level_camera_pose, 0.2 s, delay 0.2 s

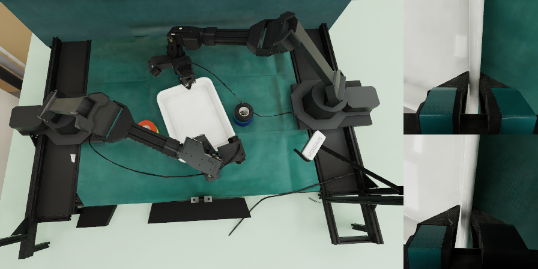R -62 772 423, 14 93 -35, -34 37 86, 9. L -7 777 150, -15 93 34, 33 37 -87, 7. Camera 807, -1 96 28, 100 1 0
R485693356514593465466537586009 L498694288485593534533537413007

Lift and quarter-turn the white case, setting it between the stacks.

R484693355514593465466537586042 L498694288485593535533538414042
